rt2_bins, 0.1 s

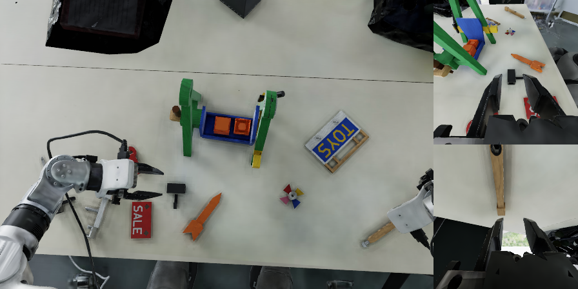R 290 -386 54, 35 -33 -88, 75 66 5, 33. L 244 140 70, 5 -87 -49, -100 -5 -1, 34. Camera 145 19 834, 24 2 -97, 10 -100 0

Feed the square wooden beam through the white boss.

0 127 127 128 127 128 127 148 128 128 128 128 128 128 144
